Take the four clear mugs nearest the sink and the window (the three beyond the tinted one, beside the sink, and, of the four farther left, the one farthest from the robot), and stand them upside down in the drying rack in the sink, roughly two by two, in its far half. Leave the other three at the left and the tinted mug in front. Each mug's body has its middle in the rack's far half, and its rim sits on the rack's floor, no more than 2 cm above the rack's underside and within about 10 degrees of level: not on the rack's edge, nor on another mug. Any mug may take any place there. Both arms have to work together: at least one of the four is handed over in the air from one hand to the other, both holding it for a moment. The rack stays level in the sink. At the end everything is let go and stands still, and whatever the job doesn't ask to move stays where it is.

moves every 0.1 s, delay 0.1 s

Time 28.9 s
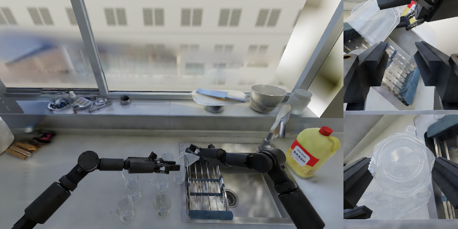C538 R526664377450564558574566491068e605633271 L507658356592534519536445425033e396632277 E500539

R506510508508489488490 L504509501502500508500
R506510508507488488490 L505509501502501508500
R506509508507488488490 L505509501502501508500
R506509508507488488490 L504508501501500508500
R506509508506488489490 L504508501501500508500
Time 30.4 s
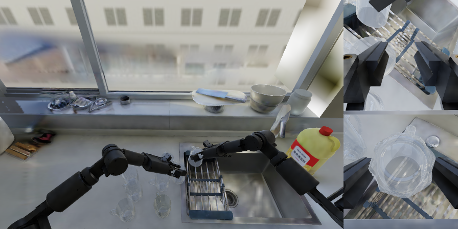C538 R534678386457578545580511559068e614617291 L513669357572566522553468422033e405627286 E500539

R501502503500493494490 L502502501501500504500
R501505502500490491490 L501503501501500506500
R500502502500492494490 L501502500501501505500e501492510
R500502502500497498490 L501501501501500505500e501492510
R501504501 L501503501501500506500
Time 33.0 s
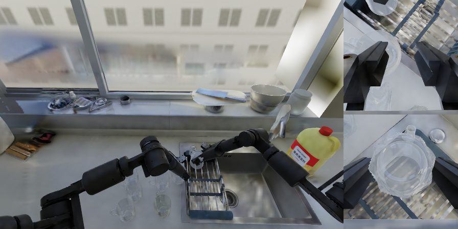C538 R535686388460583538570500571068e609613296 L515674357536589527560500420033e426612297 E500539

R499513502 L500506500
R500513500 L500506500
R500513499 L500507500
R499513500 L500507500
R499513500 L500507500
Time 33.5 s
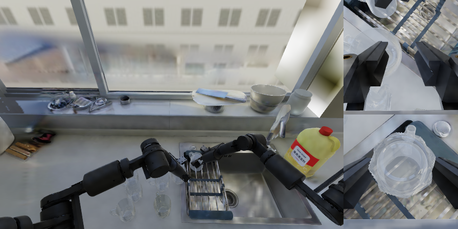C538 R535693389461584538570500572068e606614295 L515678357536589527560500420034e426613297 E500539

R499513500 L500507500
R500513500 L500506500
R500513499 L500506500
R499513499 L500506500
R499513500 L500507500
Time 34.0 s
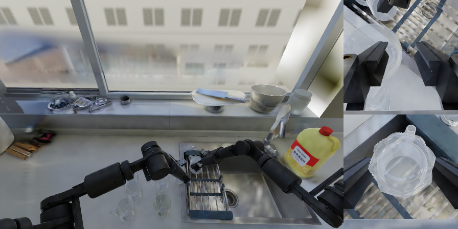C538 R535700388461584538570500572068e603616295 L516681358536589527560500420034e426614296 E500539

R499513500 L500507500
R500513500 L500506500
R500509500 L500505500e505503495
R499506500 L500504500e505502495
R499505500 L501504499499500500466
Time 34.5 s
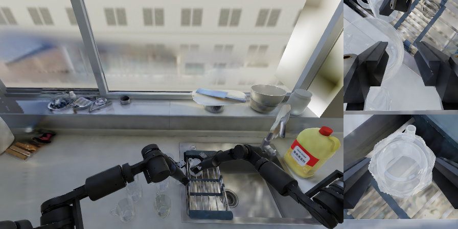C538 R535706388461584538570500572068e601616294 L515684358536589527560500420034e426615295 E500539

R500505499 L500504500500500500466
R500503499500500500514 L500502500500500500477
R500501500500500500507 L500501500500500500491
R500500500500500500506 L500500500500500500491
L500500500500500500491
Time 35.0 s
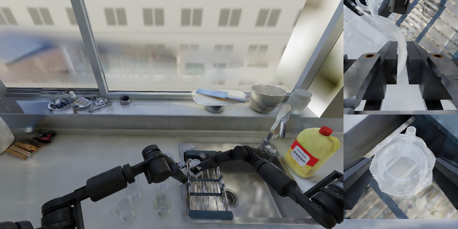C538 R535707389460583539570500572070e600616294 L516685358536589527559500419010e427615294 E500539

R500498499 L500497500
R500496500 L499494500
R500474500500500500506 L499484500
R501455500500500500506 L501475500
R502449494501502503505 L501471501
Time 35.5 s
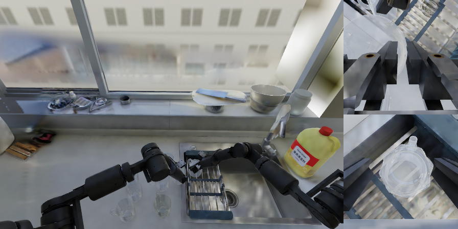C538 R533699388459583538570501571073e603617294 L515682357535590526559500420009e427615295 E500539

R501452485500505506500 L500471501
R501458475499507509500 L500471500
R500459470499509512500 L501471500
R501461468499511514500e526517469 L501471501
R501460468498511514500e522517469 L500471501
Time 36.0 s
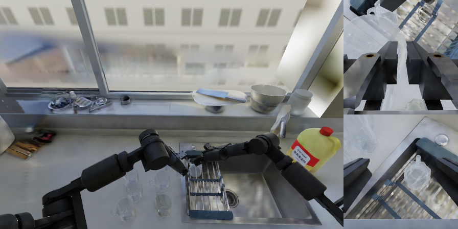C538 R532673379451575544578514561075e618619287 L515667357535590526559500420009e427611298 E500539

R501476479497510514500 L501478501499497493491
R501490491497510514500 L501486503499494486491e474514498
R501496495496511514500 L499492503498494483491e468519494
R500495495496510514500 L498493504498494483491
R500496495495510514500 L498493504497493483491
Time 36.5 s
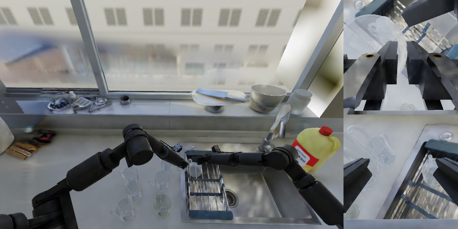C538 R532664371442564551581538544075e624627273 L515657359550582528564486424009e418614298 E500539

R500496495494510515500 L498494504496493483491
R500496496494509515500 L499494504496494483491e475515487
R500496496493509515500 L499494504496494483491e475514487
R500496497493508515500 L498494504496494484491
R500497497493508514500 L498495503495494484491
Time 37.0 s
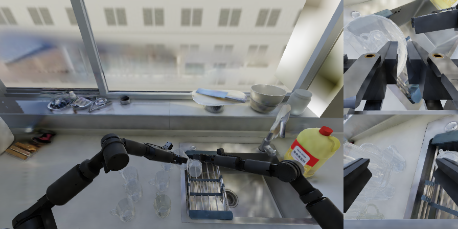C538 R532661369435553555573564525075e625631263 L514653361570565530564461434009e407624290 E500539

R500497497492508515500 L499495503495494483491
R499497496491507515500 L499496503494495483491
R499497497491507515500 L499496502494495483491e486509485
R500497497491506515500 L499495503494495483491
R500498497490506515500 L499496503494496483491
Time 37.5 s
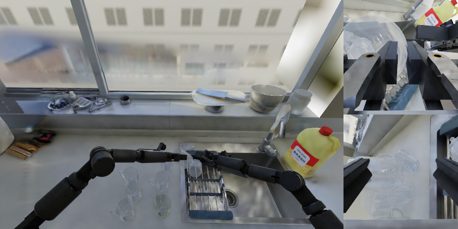C538 R532659368430543557555583505075e623634256 L514651362584544531554436445009e401631280 E500539

R500497498490505515500 L499496502493496483491
R499497498490504515500 L499496502492496483491
R499497498489504515500 L499496502492496483491
R499498497489504515500 L500496502492496483491
R499497498490503515500 L500497501492497483491
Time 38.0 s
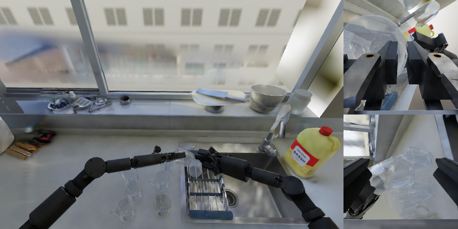C538 R532658367425533557529594484075e620636252 L514649363592521533534416457009e399634274 E500539

R500498498489502515500 L499496502491498482491
R500497498489501515500 L499495502491498482491
R499497498489501515500 L500495502491499482491
R499497498489501515500 L500495501491499482491
R499498499493500509500 L500495501495499490491
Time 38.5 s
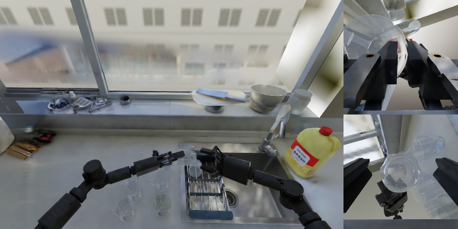C538 R532657366419523554503593464075e617638251 L513648364594497535507404472009e406635271 E500539

R500500500498500502500 L501496500499500497491e500499503
hold
hold
hold
hold
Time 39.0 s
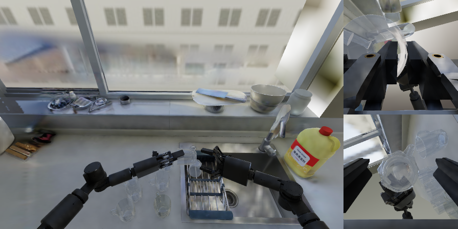C538 R532656365418521553498592461075e616637252 L513647365593492536502403474009e407635271 E500539

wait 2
R496499500492500501500
R492497501484500502500
R491497502483499501500
R491498502484499500500
R495498502491500499500
R495498502497500499500
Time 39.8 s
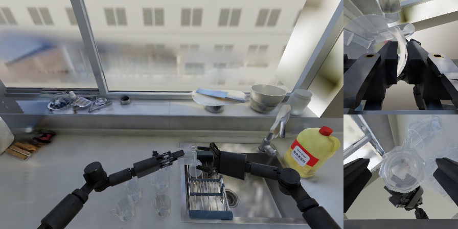C538 R528655366417531546494578438075e619635259 L513647365593492536502403474009e407635271 E500539

R493499500497500500500
R493499500
R495500500499500500500
R495500501
R494500501
